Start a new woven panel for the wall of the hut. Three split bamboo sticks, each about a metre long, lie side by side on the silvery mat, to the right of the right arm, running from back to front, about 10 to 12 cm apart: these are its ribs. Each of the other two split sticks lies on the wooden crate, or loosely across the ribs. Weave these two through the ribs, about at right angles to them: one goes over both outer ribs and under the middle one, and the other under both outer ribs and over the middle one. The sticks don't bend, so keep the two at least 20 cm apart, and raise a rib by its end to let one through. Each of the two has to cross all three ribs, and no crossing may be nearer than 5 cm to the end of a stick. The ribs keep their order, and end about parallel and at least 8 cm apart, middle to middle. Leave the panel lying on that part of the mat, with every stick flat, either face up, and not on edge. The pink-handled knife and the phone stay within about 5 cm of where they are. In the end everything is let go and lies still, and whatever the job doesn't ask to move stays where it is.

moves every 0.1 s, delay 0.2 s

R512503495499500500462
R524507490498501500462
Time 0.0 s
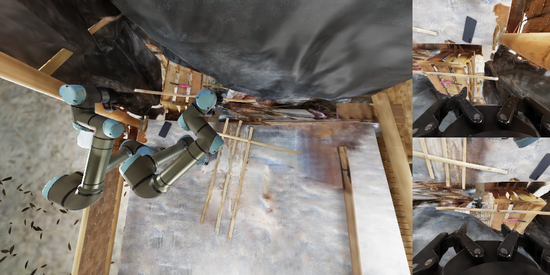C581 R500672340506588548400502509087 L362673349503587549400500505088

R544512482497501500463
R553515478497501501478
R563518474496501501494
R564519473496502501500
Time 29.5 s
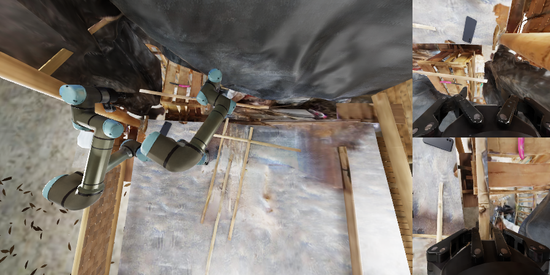C581 R506724359497600504516496599028 L362673349503587549400500505088

R549501456498503499490
R549501457498503499490
R550501458499504499490
R551501460499504499490
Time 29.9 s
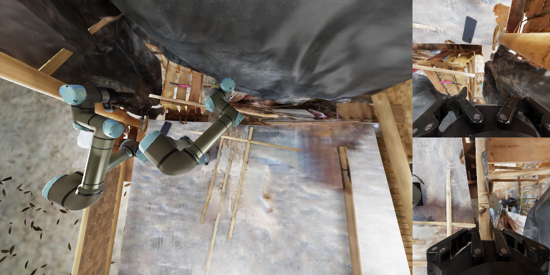C581 R524724343499600502519498598028 L362673349503587549400500505088

R552502461499504499490
R554503462
R556504462499502500490
R561504463
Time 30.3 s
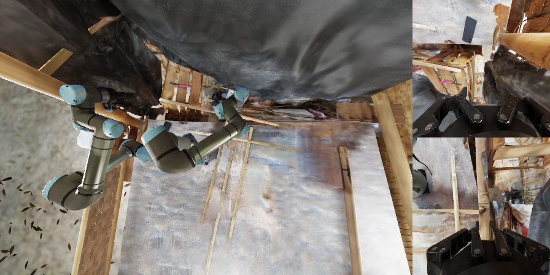C581 R543724329500600501524499597028 L362673349503587549400500505088

R564504463
R567505464
R567506465
R569506467
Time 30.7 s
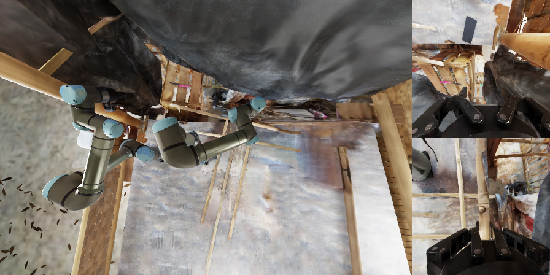C581 R565726315500600501525500597028 L362673349503587549400500505088

R569507467
R569507468
R568507468
R568507468
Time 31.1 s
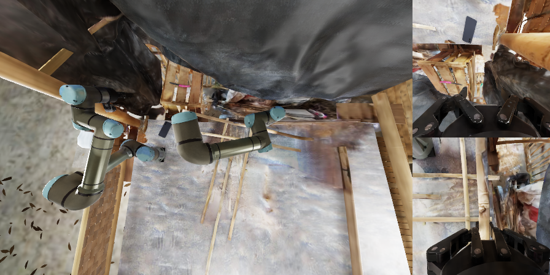C581 R590728303500600501525499597027 L362673349503587549400500505088

R568507468
R568507467
R568508467
R567508464
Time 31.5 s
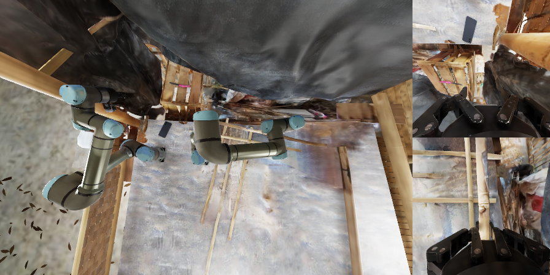C581 R615730291500600501525499597027 L362673349503587549400500505088

R565508462
R562508457
R560509455
R555509450
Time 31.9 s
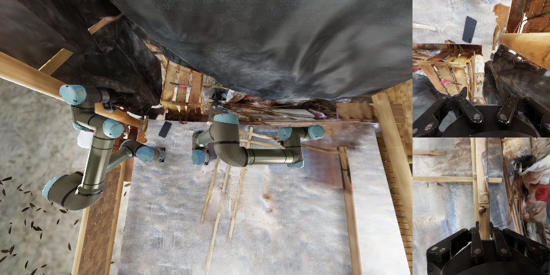C581 R639733278500600501525499597027 L362673349503587549400500505088

R551510446
R544510440
R540510436
R523507459
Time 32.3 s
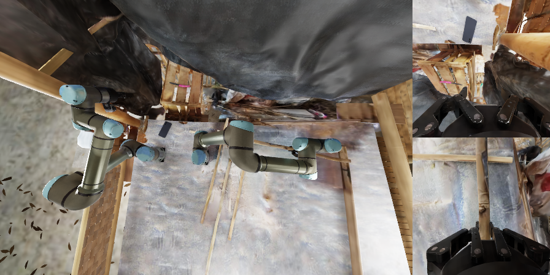C581 R659735259500600501525499597027 L362673349503587549400500505088

R510504482
hold
hold
R507504474
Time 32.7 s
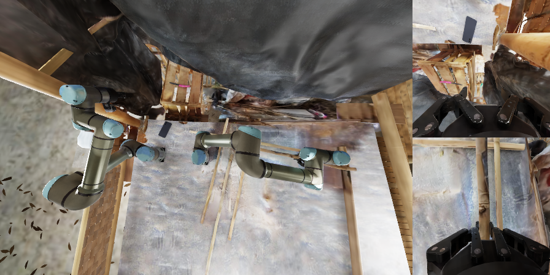C581 R667737246500600501525500597027 L362673349503587549400500505088

R514507447
R514509424
R508509424
R498508425
R493508425
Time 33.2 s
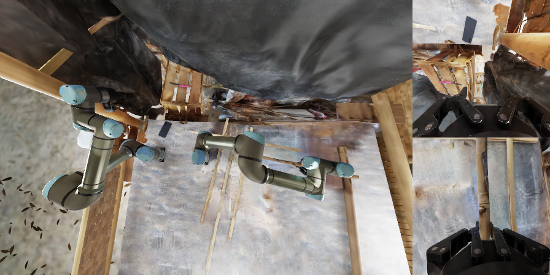C581 R671739231500600501525500597027 L362673349503587549400500505088

R486507426
R483508426
R477507428
R474507428
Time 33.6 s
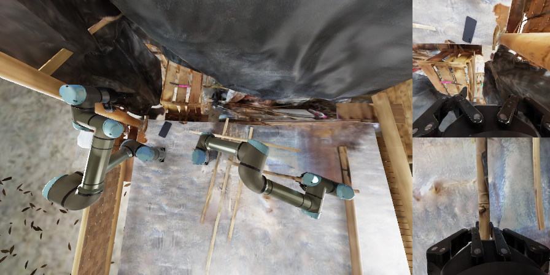C581 R668742200500600501525500597027 L362673349503587549400500505088

R469507432
R469502433
R466502439499499500490
R466502442499498500490
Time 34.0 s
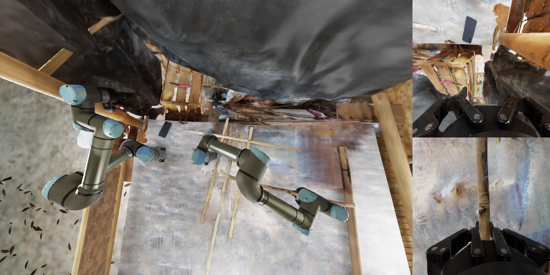C581 R658745174499600501525499597027 L362673349503587549400500505088

R463502446499497500490
R462501446
R460501448500498499490
R459500449500498499490
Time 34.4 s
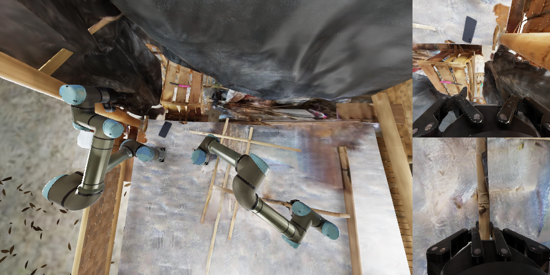C581 R645747153499600500523500597027 L362673349503587549400500505088

R457501451500497500490
R457500452
R455501453500498500490
R454500454
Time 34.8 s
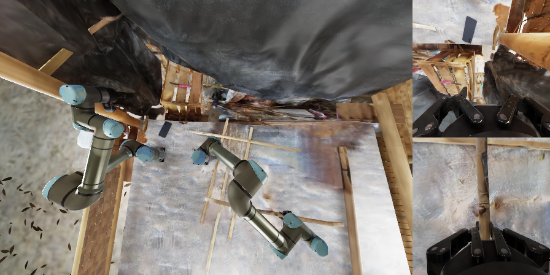C581 R630748135500600500520500598027 L362673349503587549400500505088

R452500455500498499490
R453500455500498500490
R453500456500497500490
R453501455
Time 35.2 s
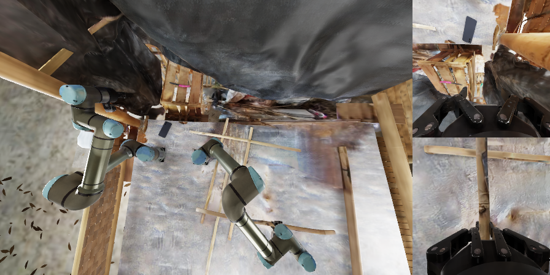C581 R613748118500600500518500598027 L362673349503587549400500505088

R452501455500498500490
R452502455
R453502455500498500490
R453503455500498500490
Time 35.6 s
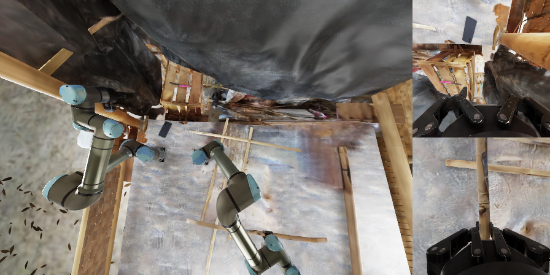C581 R596749102500600500515500599027 L362673349503587549400500505088

R453502455500497500490
R453503456
R453503455500498500490
R452503455
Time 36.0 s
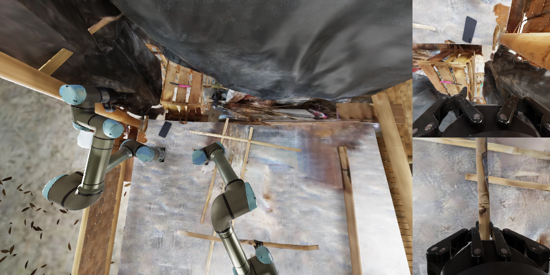C581 R579749086500600500512500599027 L362673349503587549400500505088

R455503457500498500490
R458502460
R468502470500498500490
R476501478
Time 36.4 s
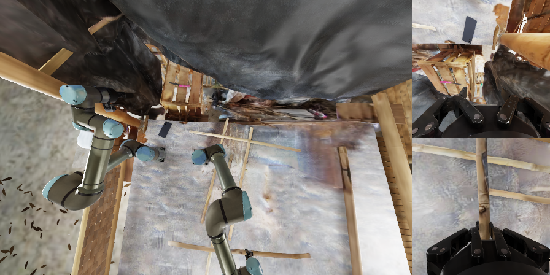C581 R562750070500600500510500599027 L362673349503587549400500505088

R488502490
R495501495
hold
hold
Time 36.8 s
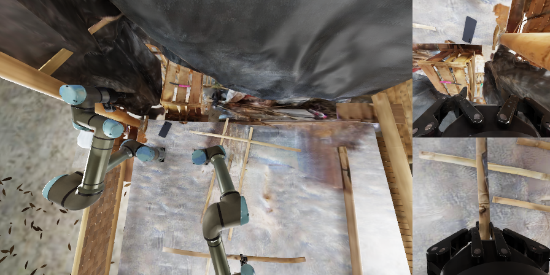C581 R554750063500600500509500600027 L362673349503587549400500505088

R500514503
R500527505
R499542509
R498546510
R498541509
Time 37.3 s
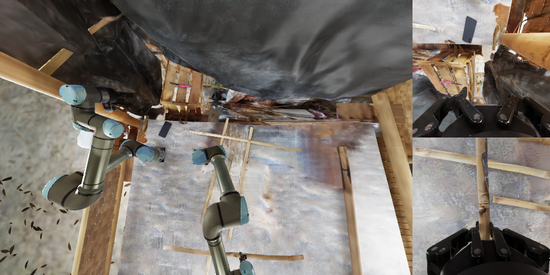C581 R554756063500600500509500600027 L362673349503587549400500505088

R499531506
R500521502
R500518502
R500511501500500500523
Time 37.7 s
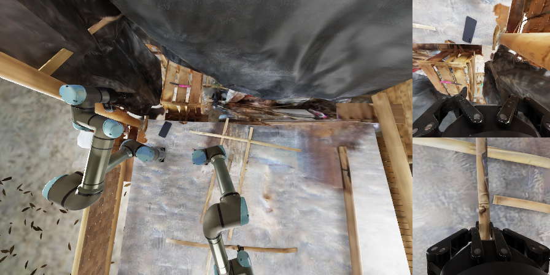C581 R554769066500600500509500600027 L362673349503587549400500505088

R500506501500500500523
R500501500500500500523
R500501501500500500516
hold
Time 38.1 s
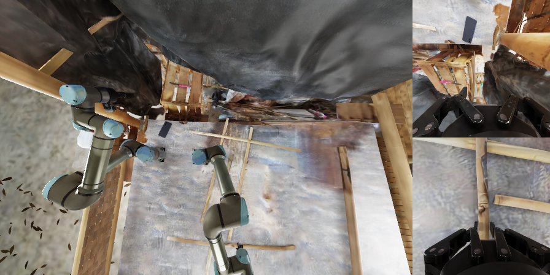C581 R554773066500600500509500600040 L362673349503587549400500505088

hold
hold
hold
hold
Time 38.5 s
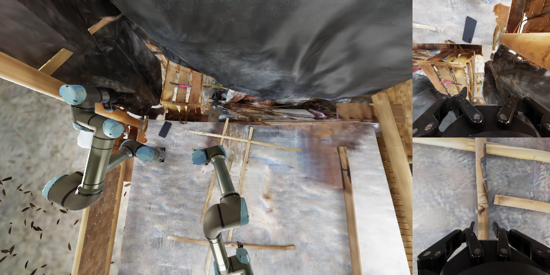C581 R553773066500600500509500600050 L362673349503587549400500505088

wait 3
R500487500
R500474499
R493460507500496500500
R486455514500492500500
